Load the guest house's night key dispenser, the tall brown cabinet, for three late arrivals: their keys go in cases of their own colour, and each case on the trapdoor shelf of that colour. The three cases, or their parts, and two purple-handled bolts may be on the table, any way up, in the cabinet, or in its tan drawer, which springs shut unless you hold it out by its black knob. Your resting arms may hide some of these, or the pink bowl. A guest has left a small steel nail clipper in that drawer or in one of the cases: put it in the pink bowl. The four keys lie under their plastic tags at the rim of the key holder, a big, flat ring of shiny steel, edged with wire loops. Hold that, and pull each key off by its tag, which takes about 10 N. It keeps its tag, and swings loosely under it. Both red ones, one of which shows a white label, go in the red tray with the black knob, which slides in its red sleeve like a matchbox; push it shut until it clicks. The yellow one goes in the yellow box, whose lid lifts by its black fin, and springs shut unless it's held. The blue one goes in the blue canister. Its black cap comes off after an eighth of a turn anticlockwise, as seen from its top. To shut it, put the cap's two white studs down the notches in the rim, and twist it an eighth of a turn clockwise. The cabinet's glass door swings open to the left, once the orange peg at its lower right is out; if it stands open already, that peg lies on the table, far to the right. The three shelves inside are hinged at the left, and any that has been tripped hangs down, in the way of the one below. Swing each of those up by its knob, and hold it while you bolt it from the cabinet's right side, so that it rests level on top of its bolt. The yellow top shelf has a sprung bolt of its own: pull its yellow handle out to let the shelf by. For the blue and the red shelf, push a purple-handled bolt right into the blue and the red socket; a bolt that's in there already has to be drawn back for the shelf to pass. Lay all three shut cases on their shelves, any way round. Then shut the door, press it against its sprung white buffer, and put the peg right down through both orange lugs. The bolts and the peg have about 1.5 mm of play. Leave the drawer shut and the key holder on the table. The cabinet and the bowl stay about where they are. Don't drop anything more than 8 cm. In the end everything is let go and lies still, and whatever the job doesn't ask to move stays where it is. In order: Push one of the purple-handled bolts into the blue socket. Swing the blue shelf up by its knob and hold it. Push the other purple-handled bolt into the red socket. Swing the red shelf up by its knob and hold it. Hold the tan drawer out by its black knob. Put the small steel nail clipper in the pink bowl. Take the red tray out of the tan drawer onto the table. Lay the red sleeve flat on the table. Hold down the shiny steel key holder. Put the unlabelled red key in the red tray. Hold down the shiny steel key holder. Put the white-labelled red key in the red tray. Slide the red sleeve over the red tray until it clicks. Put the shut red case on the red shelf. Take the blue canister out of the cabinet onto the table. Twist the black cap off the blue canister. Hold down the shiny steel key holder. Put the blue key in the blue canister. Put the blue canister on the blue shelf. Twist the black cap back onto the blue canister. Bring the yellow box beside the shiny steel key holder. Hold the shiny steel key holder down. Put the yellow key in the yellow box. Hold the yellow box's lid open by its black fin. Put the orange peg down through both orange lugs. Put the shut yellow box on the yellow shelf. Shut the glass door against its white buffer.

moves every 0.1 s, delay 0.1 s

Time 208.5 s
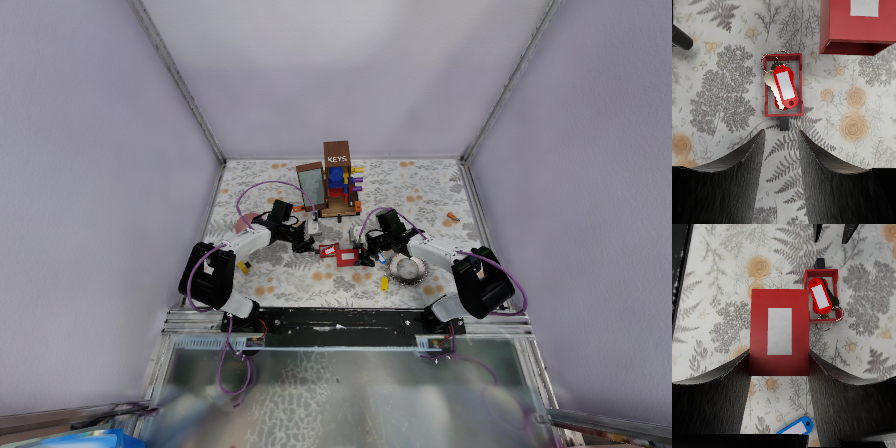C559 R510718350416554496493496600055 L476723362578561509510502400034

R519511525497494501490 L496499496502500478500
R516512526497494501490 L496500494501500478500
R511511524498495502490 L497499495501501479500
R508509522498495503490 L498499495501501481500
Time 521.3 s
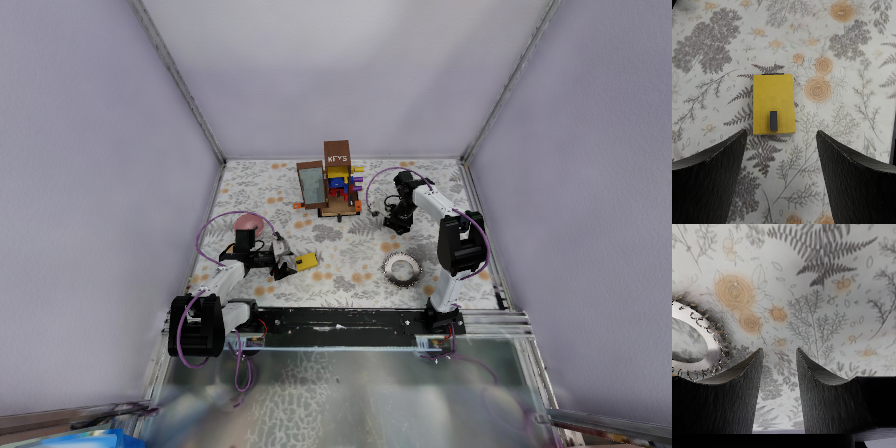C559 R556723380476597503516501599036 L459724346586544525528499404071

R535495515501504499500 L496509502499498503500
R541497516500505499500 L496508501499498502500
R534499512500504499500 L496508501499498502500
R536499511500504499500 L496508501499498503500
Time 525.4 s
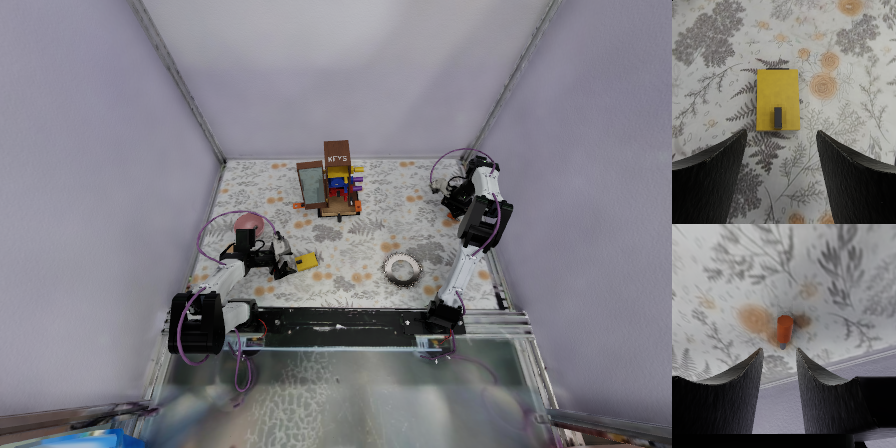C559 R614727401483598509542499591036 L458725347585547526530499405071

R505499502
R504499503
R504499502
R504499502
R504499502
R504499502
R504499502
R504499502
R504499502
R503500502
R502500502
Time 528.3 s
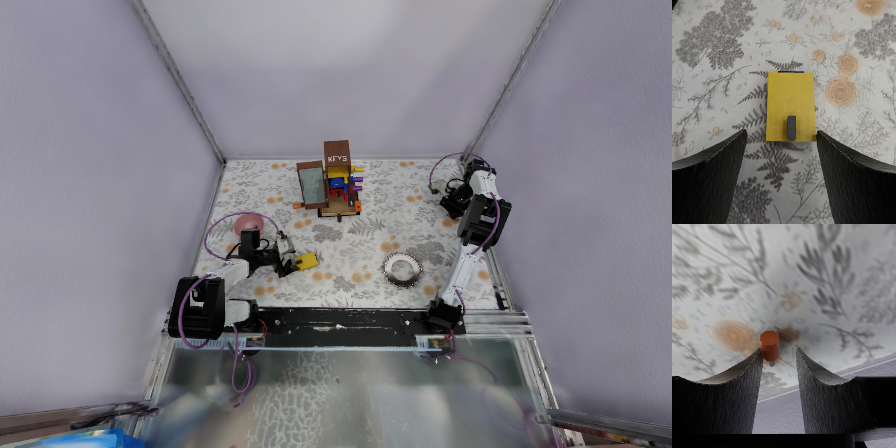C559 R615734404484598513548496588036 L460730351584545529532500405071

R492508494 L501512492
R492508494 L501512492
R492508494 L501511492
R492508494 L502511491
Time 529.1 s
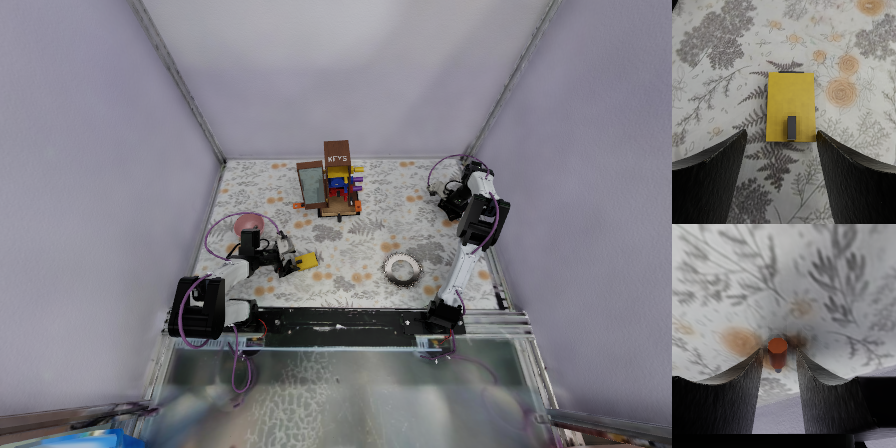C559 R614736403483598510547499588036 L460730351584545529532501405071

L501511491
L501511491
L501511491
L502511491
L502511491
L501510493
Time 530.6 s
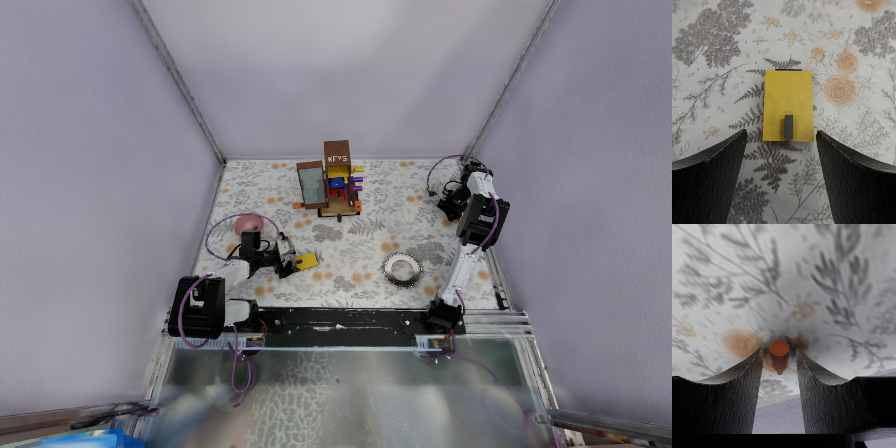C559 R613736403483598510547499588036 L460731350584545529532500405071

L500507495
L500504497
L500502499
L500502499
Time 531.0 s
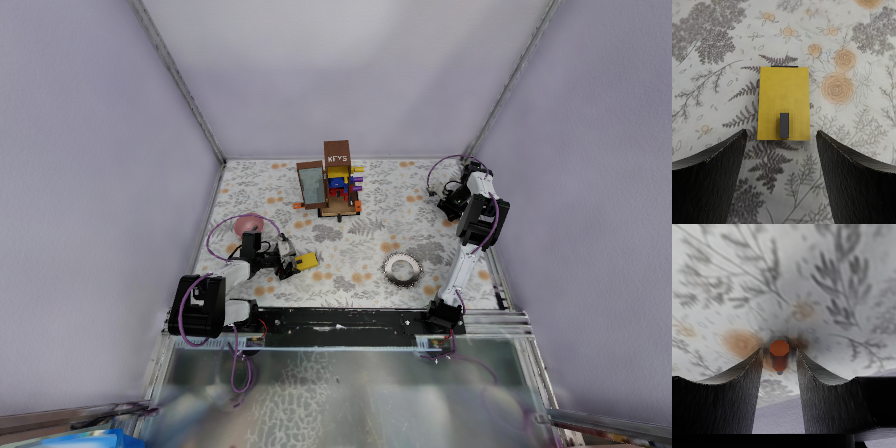C559 R613736403483598510547499588036 L460732349584546528532499405071

hold
L500502499
L500502498
L500502498
L500502498
L500502498
L500502498
L500502499
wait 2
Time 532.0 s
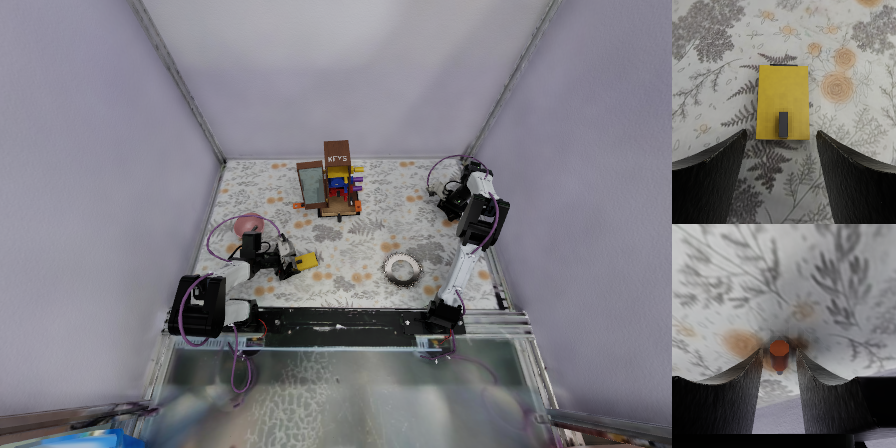C559 R613736403483598510547499588036 L460733349584546528532499405071

hold
R500500500500501500463 L500500499500499500460
R500500500500501500463 L500500499500499500460
R500500499500501500477 L500500500500500500460
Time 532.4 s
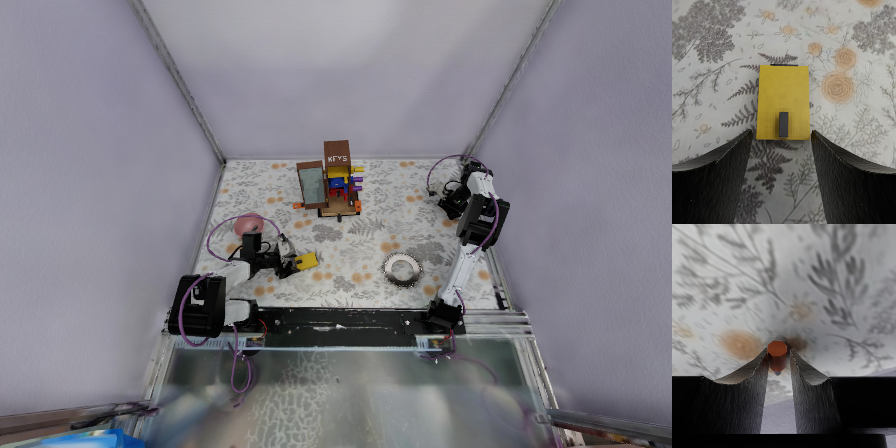C559 R613736404484598511548498588020 L460733349584546528532499405056

R500500499500500500484 L500500500501500501460
R499500498500500500484 L500499500501500501460
R499500498499500500484 L500500500500500501460
R499500497
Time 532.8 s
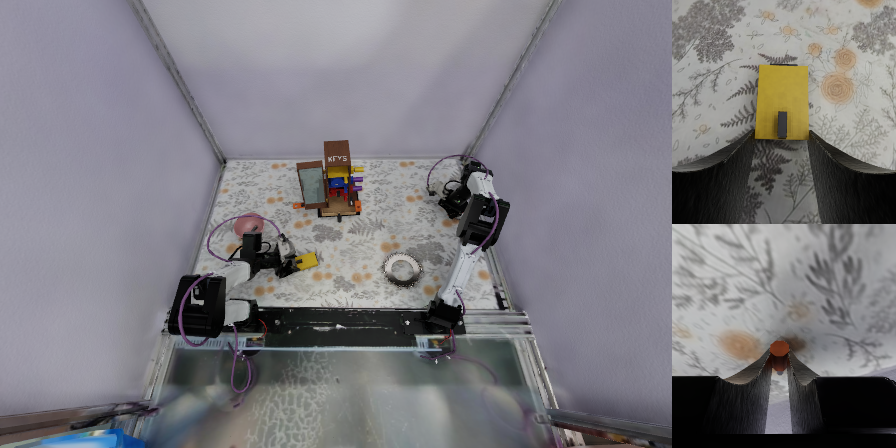C559 R614736404484598512548497588016 L460733349584546528532499405052

R499500498
R500484500500500500490 L500488503502500500490
R501468503502500499490 L500477507503500500490
R501447502 L499465506503500500490
R501428503503500499490 L500453507504500499490
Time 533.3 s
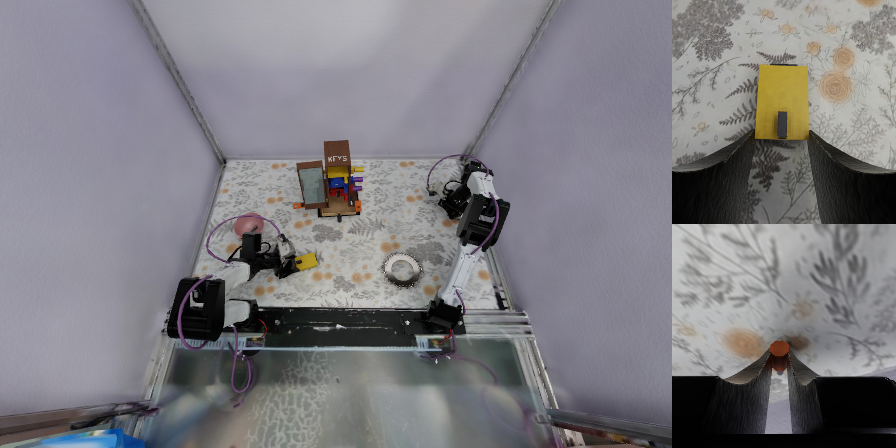C559 R613735403483598510548499588016 L460732348583547528533498406052

R486437500507501505490 L509451510504494499490
R468456493508503511490 L517456509502488498490
R462476489507503513490 L519468507499486498490
R457482496510503515490 L519465515499481497490
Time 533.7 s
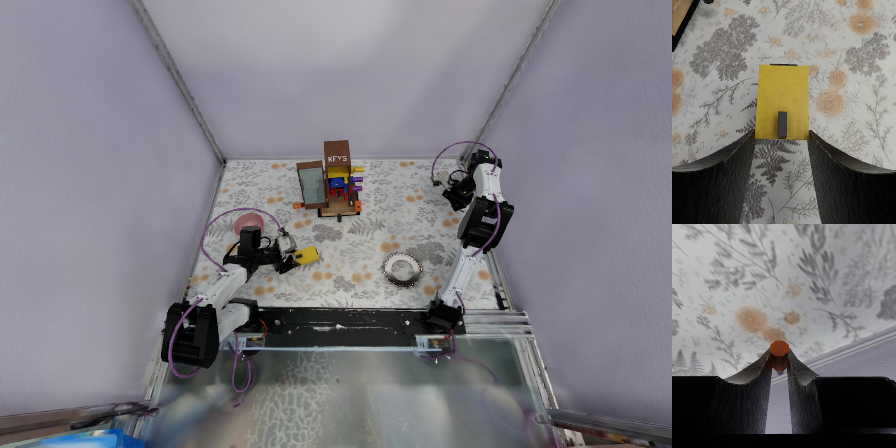C559 R611721402480597515550497587016 L463721349582547533536502407052

R457482507515503516490 L517459524501477496490
R460481511516503515490 L516454529504477496490
R457475513519504516490 L519446533507475496490
R454472516521504518490 L520444535508472496490
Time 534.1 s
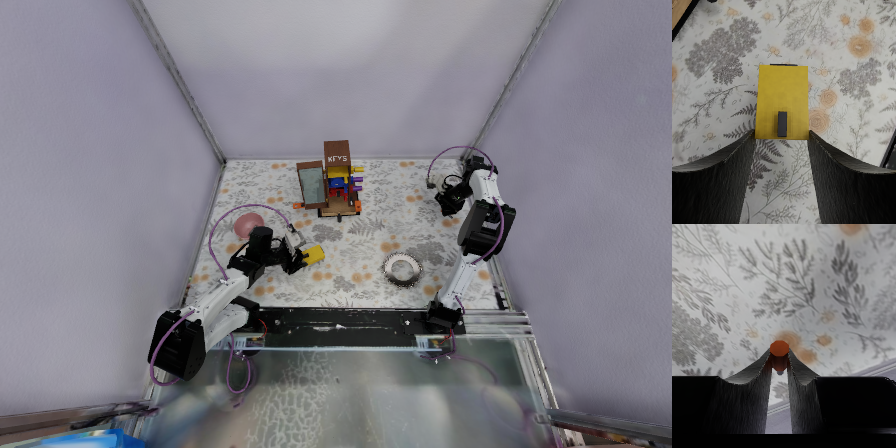C559 R599720398468593520553500585016 L469717349575552541550496413052

R459474515519503516490 L516450532507475496490
R457473517520503517490 L517449531507474495490
R456472518521504518490 L515449533506471495490
R461476515518503516490 L513453530507474495490
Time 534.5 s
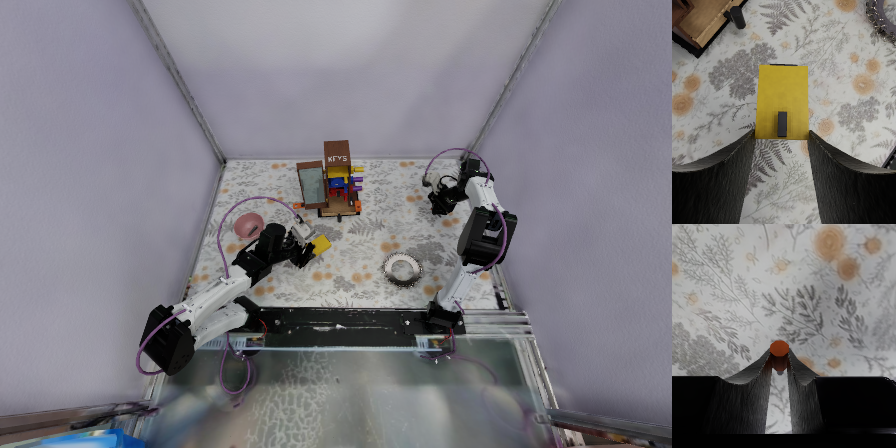C559 R588717398458584533558498582016 L475709354565553554565498424052

R458472516520503517490 L516448528507474494490
R456469519522504517490 L515446529507472494490
R461472516519503516490 L513450528507475495490
R458468518521503517490 L516447527508474494490
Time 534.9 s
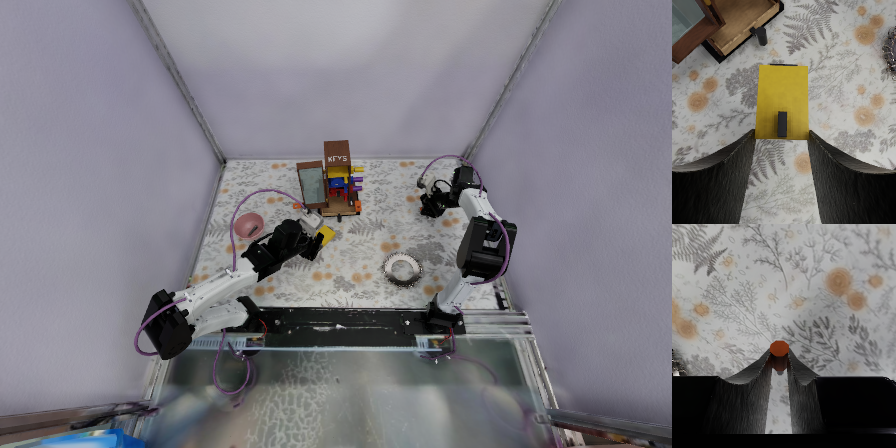C559 R576715396449574543562497578016 L481702358552554566578500438052

R457465521523503518490 L514447526508473494490
R463470517520503516490 L510452524507475495490
R459466517521503517490 L513448524507474494490
R458462520523504518490 L511447524507472494490
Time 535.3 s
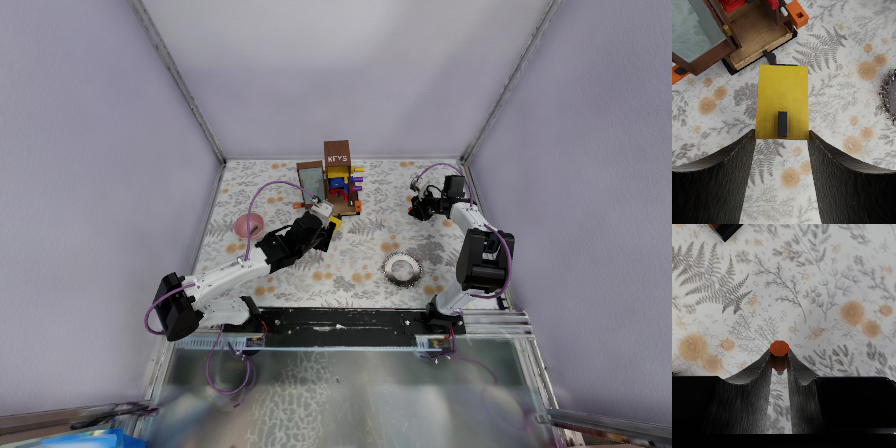C559 R565713396442561554567498575016 L487693362539553575588502453052

R464465517521503515490 L509452522507475495490
R460461517522503517490 L510451521507474495490
R459457519524504518490 L507452519506473496490
R465460516522504516490 L505456518506475496490
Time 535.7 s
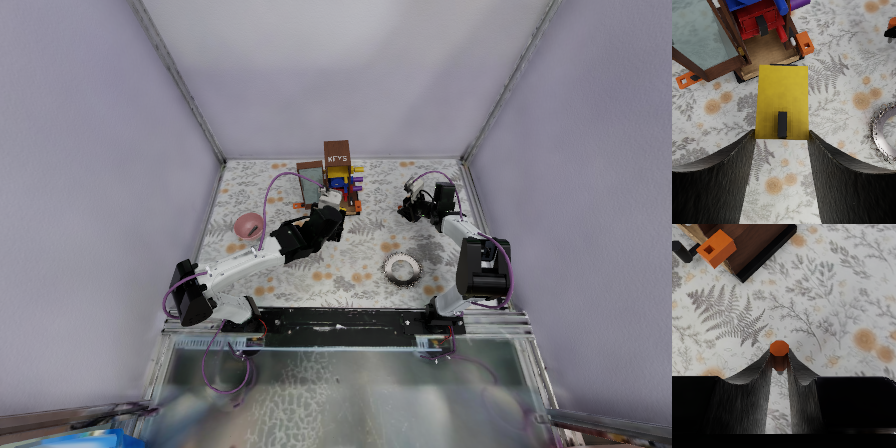C559 R553711396437547562570499571016 L494685366525552582595502470052

R464459516522505516490 L505455518507475496490
R469457519523507515490 L500459515506475497490
R470459518523507515490 L501459516506476498490
R478462517520506511490 L497466512506481498490
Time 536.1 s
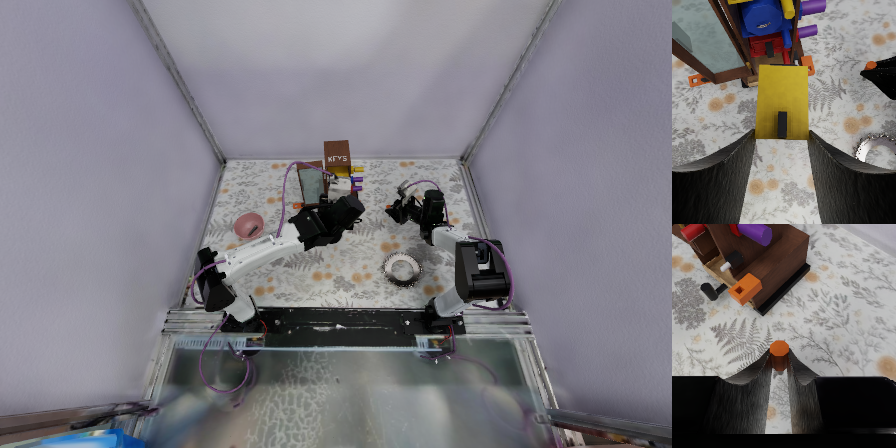C559 R542708396433531568572502570016 L500676371510551586599500489052

R484464518518506510490 L489474512506485500490
R488469517516507509490 L485479512505488501490
R487476513514506509490 L488477515506490500490
R487480510512505508490 L490476517507490499490
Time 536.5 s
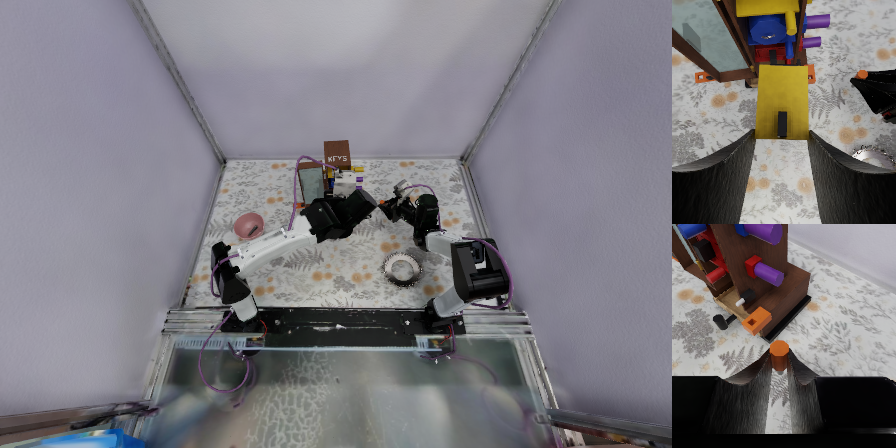C559 R536703397434518573574501567016 L501674372502552586600501498052

R490479511511505507490 L489476518507491498490
R492478512511505506490 L488476518507491499490
R492479511511504506490 L488476518507491498490
R492482509511504506490 L489475517508491498490
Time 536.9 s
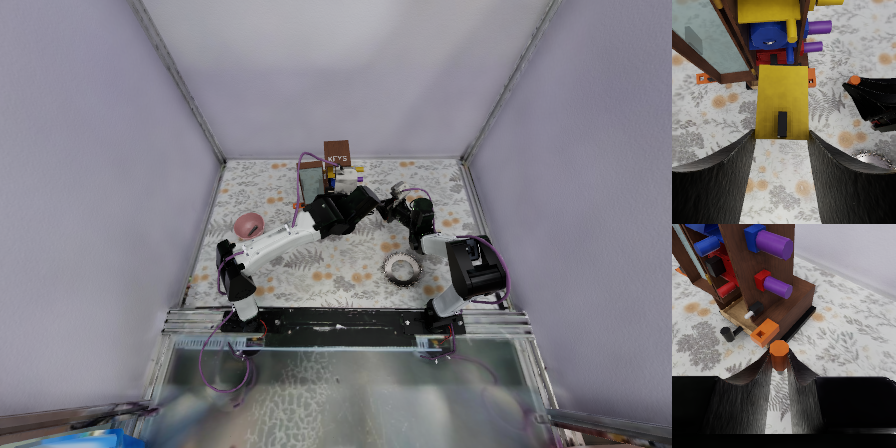C559 R532701397434511574575502566016 L502673374499552585600501500052

R493484508510504505490 L489476516508492498490
R495483509509504504490 L489477514508492499490
R498482510509503503490 L489477513507493499490
R500483510508503503490 L489477512507493499490
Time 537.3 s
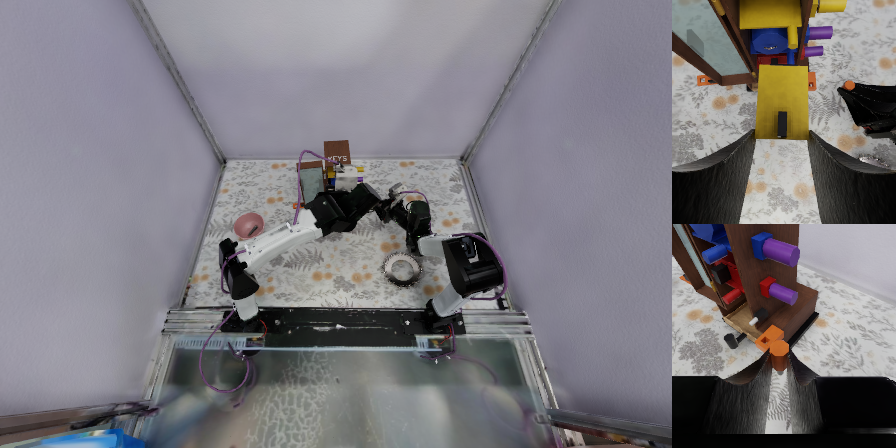C559 R530701397434507575575502566016 L502672375498552586600501502052

R501485509507503502490 L489478512507493499490
R501486509507503502490 L488478511507493498490
R500486509507503502490 L488479511508493498490
R500486508507502502490 L488479511508494498490
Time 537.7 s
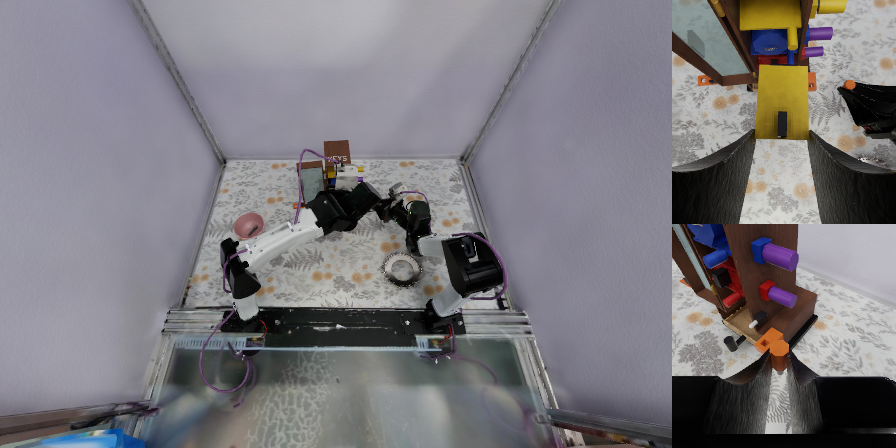C559 R530700397435506576576502565016 L502672375497552585600502502052

R500487508506502502490 L488479512508494498490
R500488508506502502490 L488479512508494498490
R500488508506502502490 L488478511508494498490
R500488508506502501490 L489479511508494498490
R500488508506502501490 L489479511508494498490
R500487508506502501490 L489479511508494498490
R500487508506502501490 L489479511508494498490
R500487508506502501490 L489479511508494498490
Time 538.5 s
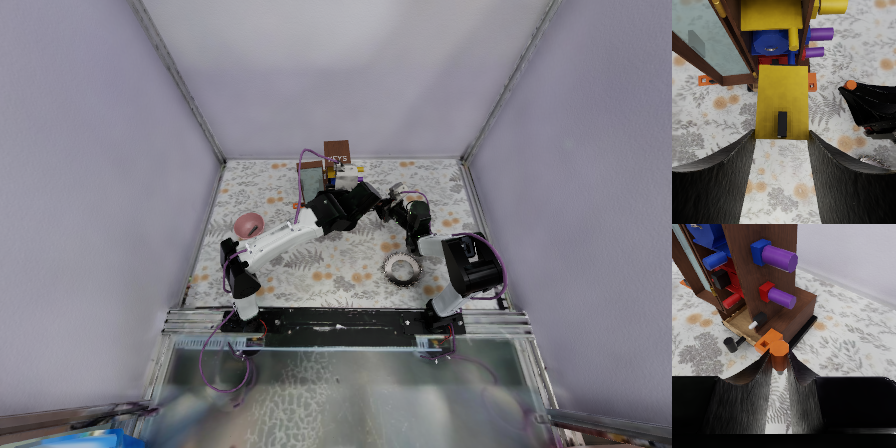C559 R530700398435506576576502565016 L502672376497552585600502503052

R500488508506502501490 L490479510507494498490
R500487508506502501490 L493481507506496498490
R500488507506502501490 L496484504505498498490
R500488507506502501490 L498488501503499498490
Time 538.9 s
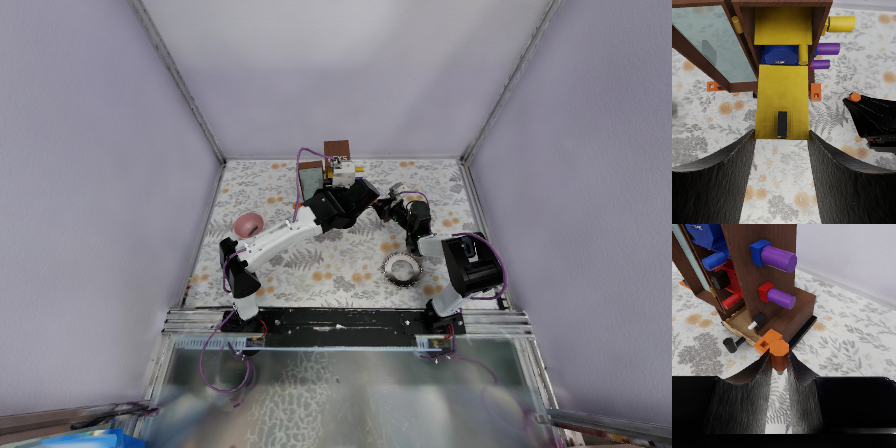C559 R530700398435506576576502565016 L500670378493548587600501507052

R500488507506502501490 L499490501
R500489507506502501490 L499490500
R500489507506501501490 L498490500
R499489506505501501490 L498490500
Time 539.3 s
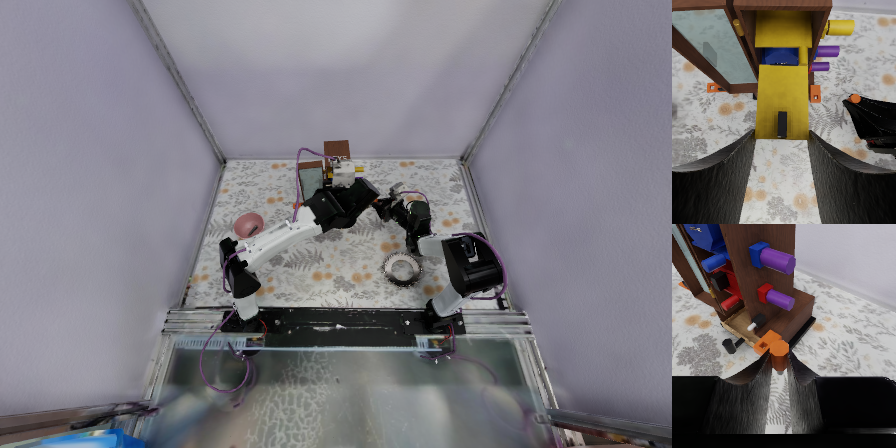C559 R530699398435505576576502565016 L500669378493548588600501507052

R499490506505501501490 L498490500
R499490506505501501490 L498490500
R499489506505501501490 L498490500
R499489506505501501490 L499490500
R499489506505501501490 L498491500
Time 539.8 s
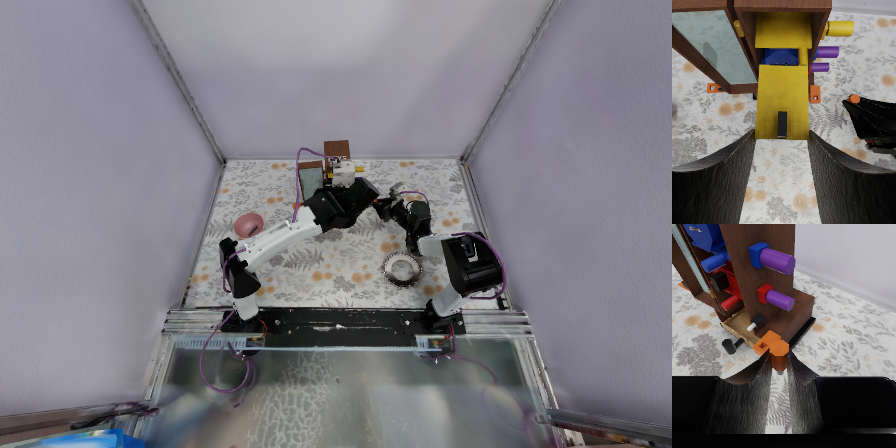C559 R530699398435505576576502565016 L500669379493547588600501507052

R499489506505501501490 L498494499
R499489506505501501490 L498497499
R499490506505501501490 L498497499
R500491505504501501490 L498497499
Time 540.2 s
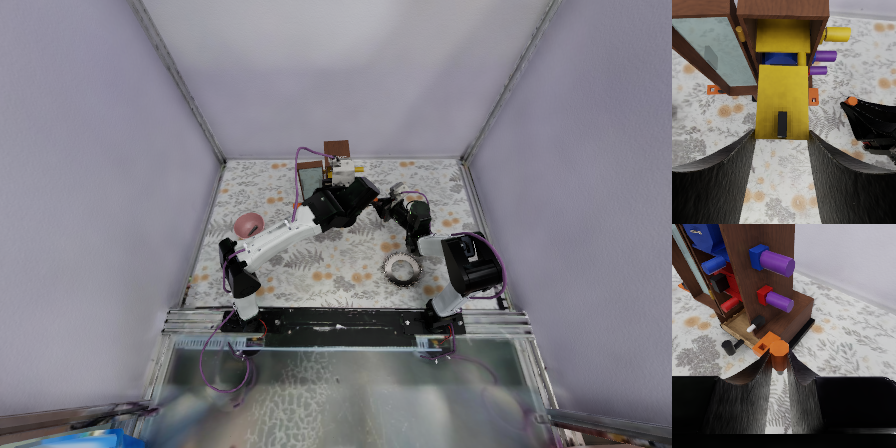C559 R530699398436504576577501564016 L500668379493547588600500508052

R500492504503501501490 L498497499
R499492504 L498497499
R499493504 L498497499
R499494503 L498498499
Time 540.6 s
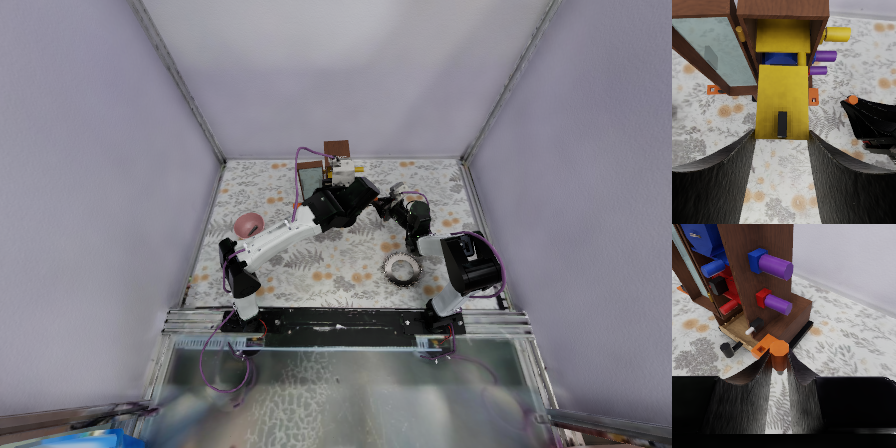C559 R530698399436503577577501564016 L500668379493547588600500508052

R499494503 L498498499
R499494503 L499497502
R499494503 L499497505
R499494503 L499497507
R500494503 L500499509
R500494503 L502501510
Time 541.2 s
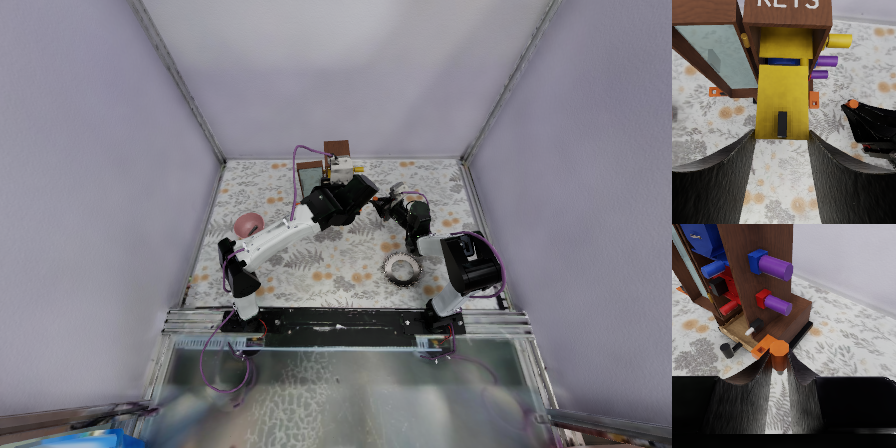C559 R530698399436502577577501564016 L499666380492546588600499509052

R499494503 L505503509
R499494503 L507504510
R499494503 L508506510
R500494503 L509509511499503500490
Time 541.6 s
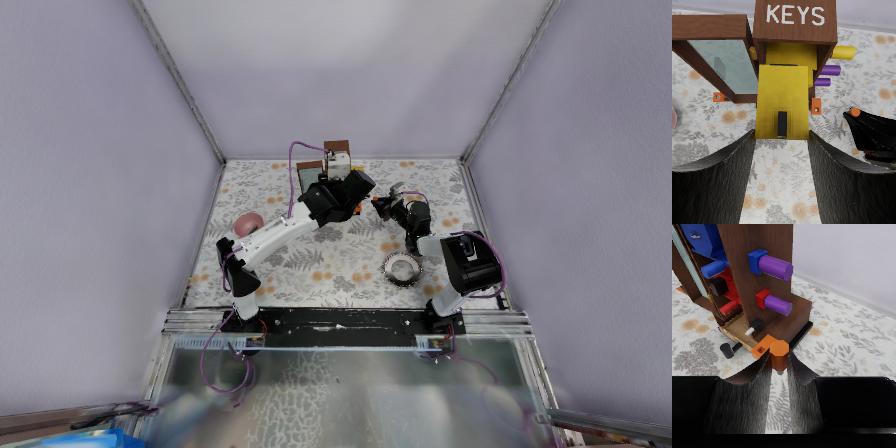C559 R530698399436502577577501564016 L497664382491545589599499510052

R499494503 L510511512498503501490
R499494503 L511512512498504501490
R499494503 L512514511497504501490
R499494503 L513515511496504501490
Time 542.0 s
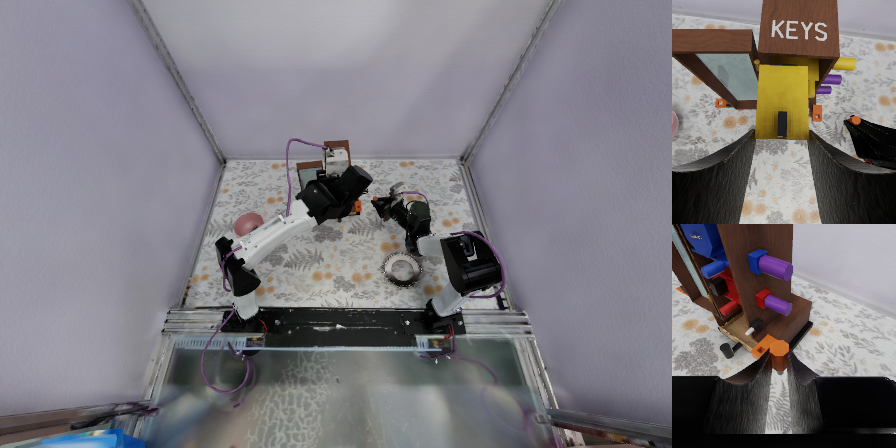C559 R530698399436502577577501564016 L496663385491543590599498511052

R499494503 L514516512496504501490
R500495503 L515517512496504501490
R500497502 L514517512496504501490
L514517515496504500490
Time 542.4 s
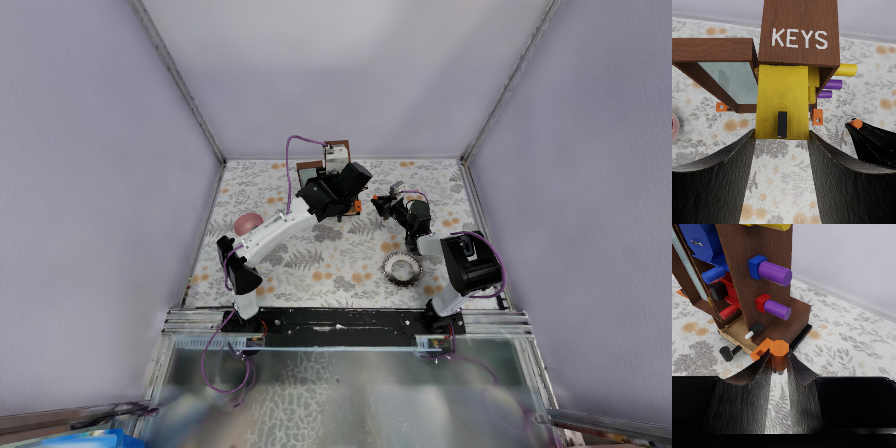C559 R530697399436501577577500564016 L495662387490543590599499511052

L514517516496504500490
L514518519497504499490
L500500500500500500490
hold
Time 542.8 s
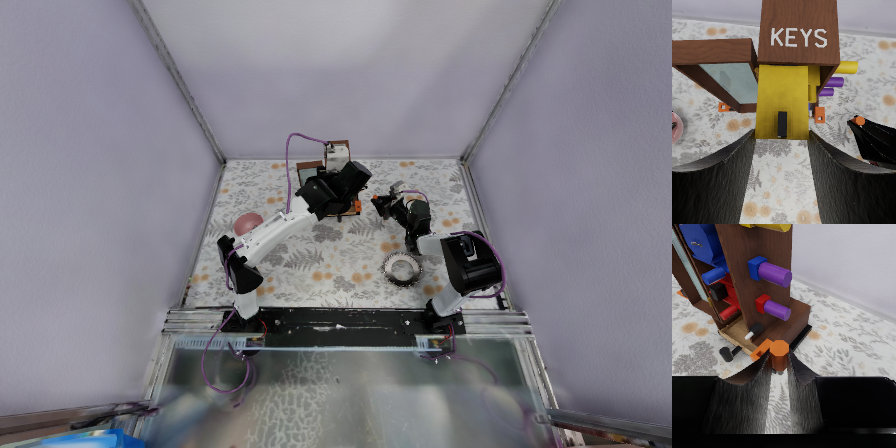C559 R530697400436501577577500564016 L495662387491544589600501510052

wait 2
L503503496500500500490
L506505492
L506505492
L509507492
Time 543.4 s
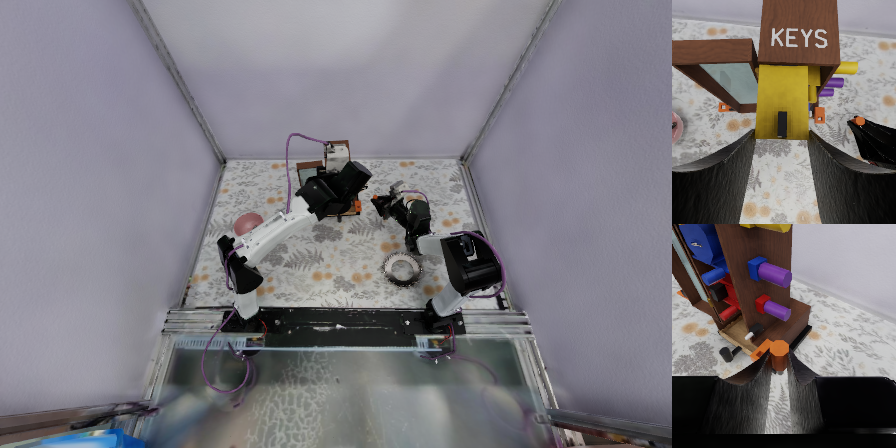C559 R530697400436501577577500564016 L495662387490544589599501510052

L510508493
L510508493
L511510495
L513512496
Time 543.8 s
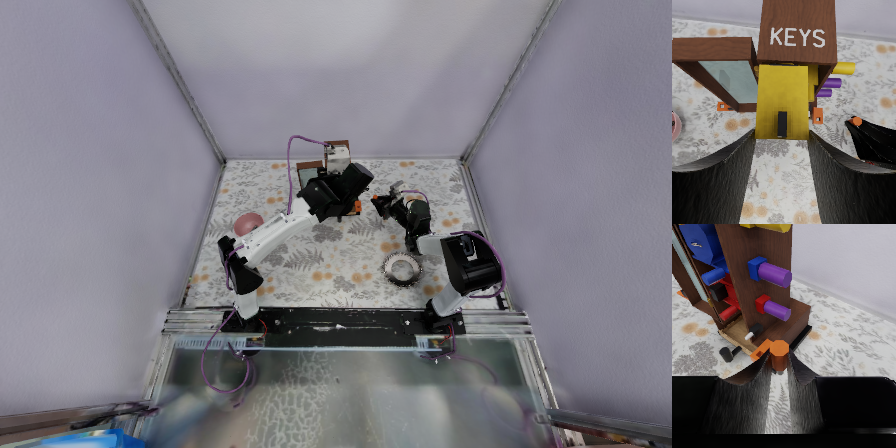C559 R530697400436501577577500564016 L496662386490543590599500511052

L513513497
L512513500498502502490
L510515503497502502490
L510516504497502503490
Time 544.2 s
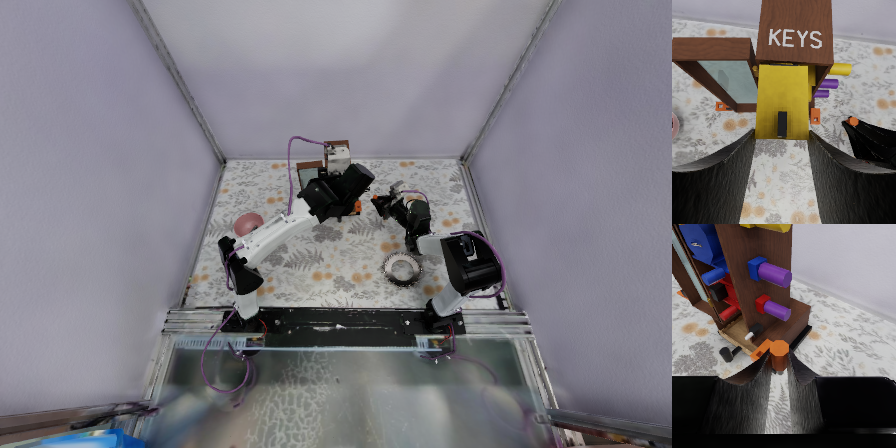C559 R530697400436501577577500564016 L497661386490542590599499511052

L511516503497502503490
L511516503497502502490
L511515503497502502490
L510514502497502502490
L510513502497502502490
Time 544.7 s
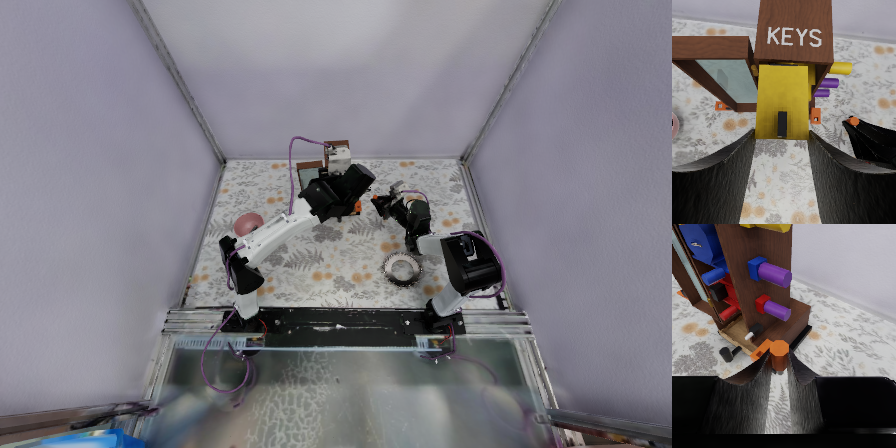C559 R530697400436501577577500564016 L497662386490542590599499511052

L510513502497502502490
L510514502497502502490
L510515502497502502490
L509515502497502503490
L509515502497502503490
L509515502497502503490
L509515502497502502490
L509515502497502502490
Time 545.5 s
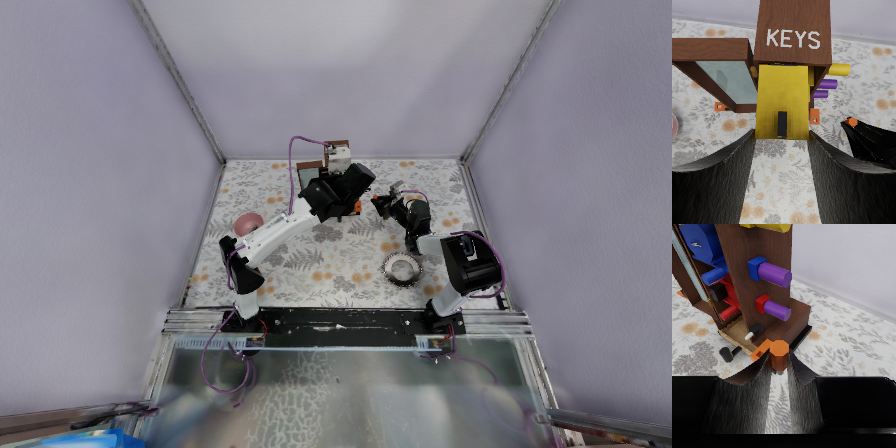C559 R530697400436501577577500564016 L497661386490542590599499511052

L509514501497502502490
L508512501497502502490
L508511500498502501490
L507511500498502501490
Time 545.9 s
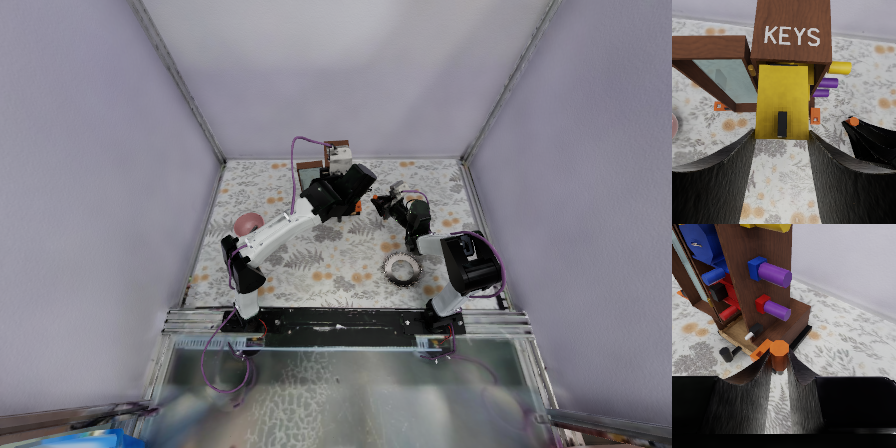C559 R530697400436501577577500564016 L498663386490542590599500511052

L507510500498502501490
L507510500498502501490
L507510500498502502490
L507510500498502501490
L507510500498502501490
L507510500498502501490
L507510500498502501490
L507510500498502501490
L507512502498502501490
L507514503498502502490
L506515504498502502490
L504515506497502502490
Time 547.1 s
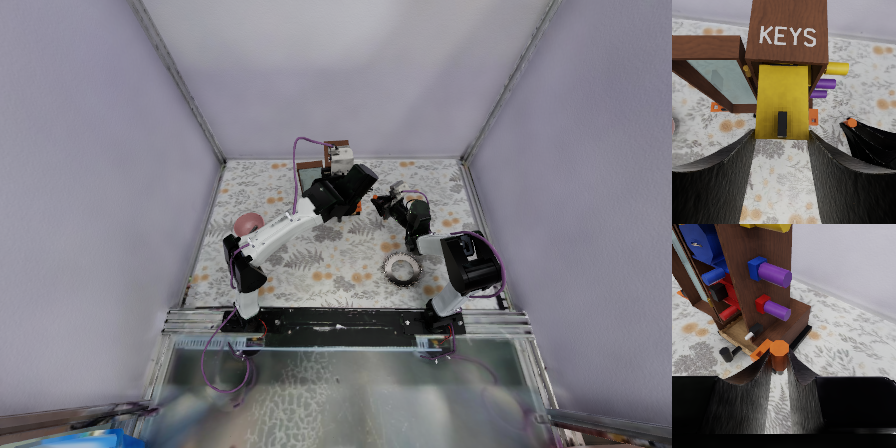C559 R530697400436501577577500564016 L499663387490542590599499511052

L502515507497502502490
L501515508497501502490
L500514509497501502490
L500514509497501502490
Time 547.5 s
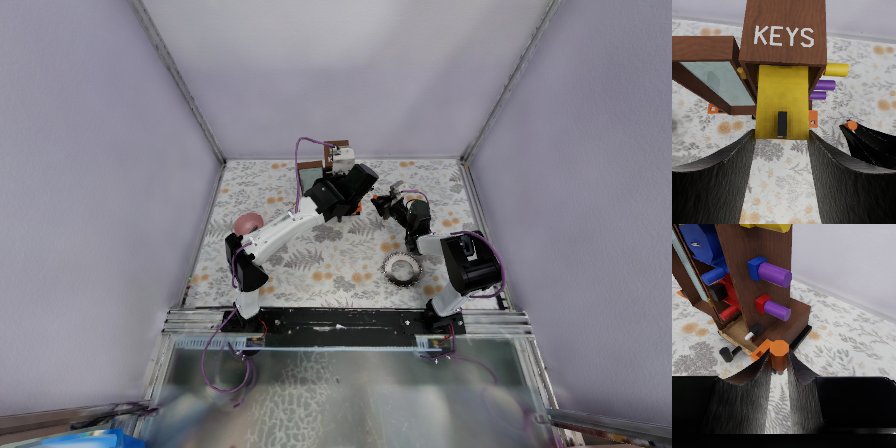C559 R530697400436501577577500564016 L499665389490542590599499511052

L500513510497502501490
L500512510498502501490
L500511510498502501490
L501512510498502501490
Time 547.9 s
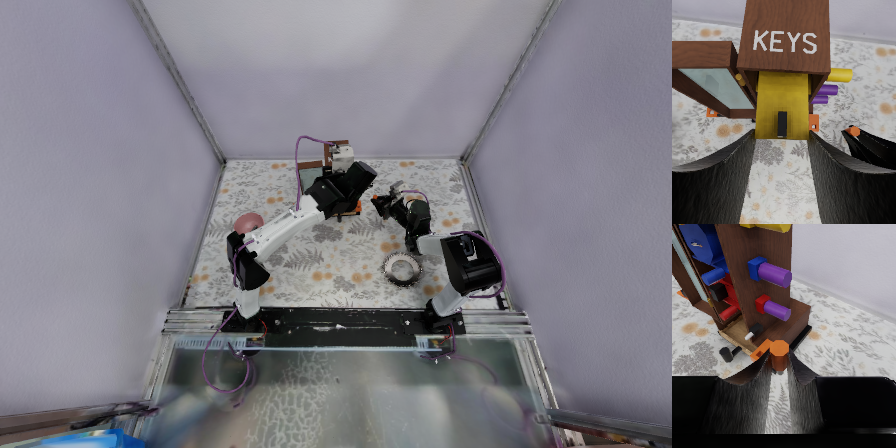C559 R530697400436501577577500564016 L499666392490542590599500512052

L502511507498502501490
L502511508497502501490
L501511508497502502490
L501511510497502502490
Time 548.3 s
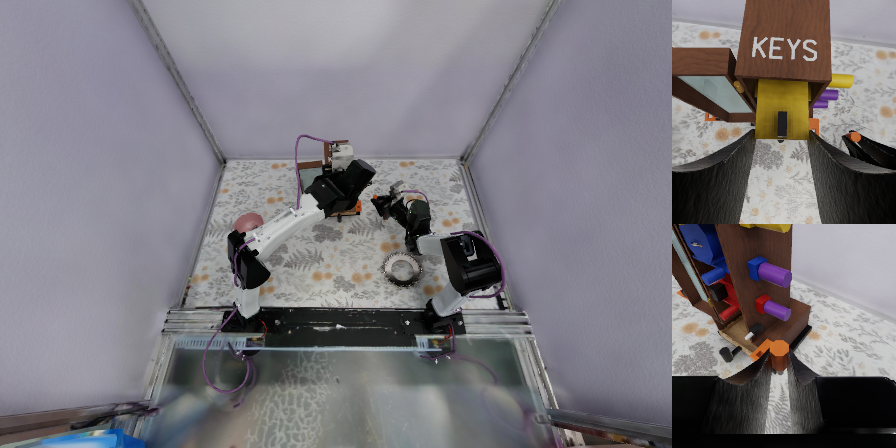C559 R530697400436501577577500564016 L499667394490542590599499512052

L501508509498502501490
L502504509
L502504510498502500490
L502504511
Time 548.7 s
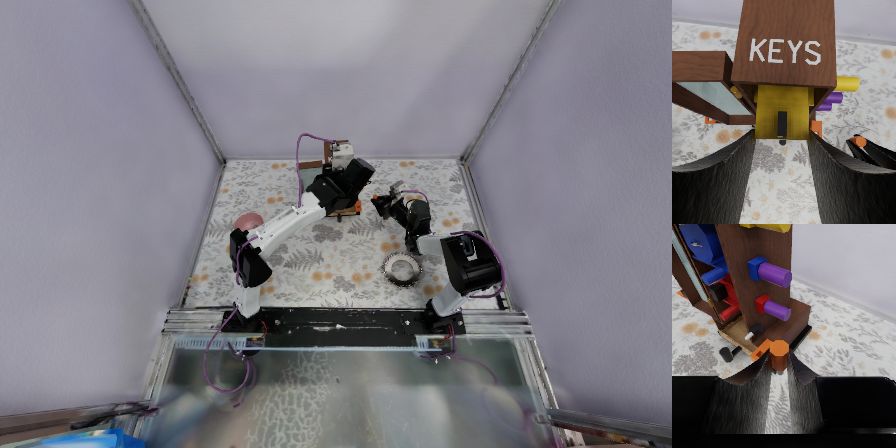C559 R530697400436501577577500564016 L498669396489543590599501512052

L502504510498503500490
L501505510498503500490
L502507509498503501490
L502507509498502501490
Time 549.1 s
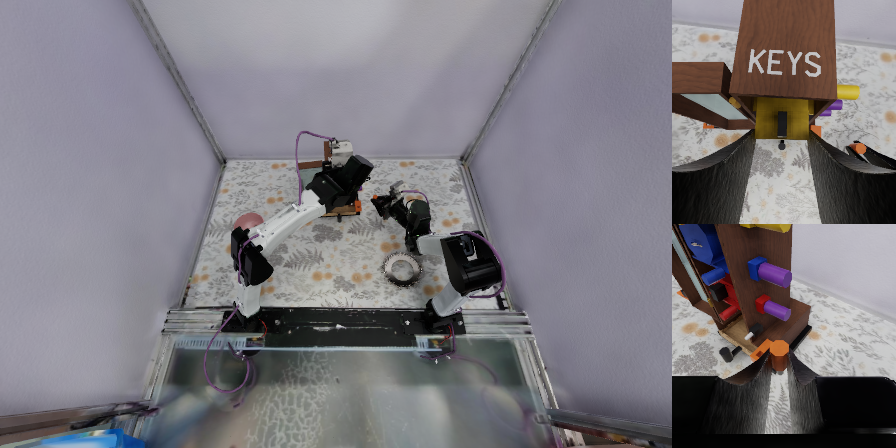C559 R530697400436501577577500564016 L498669399489542590599500512052

L503509509498502501490
L502510510497503501490
L502510509497503501490
L501511507497503501490
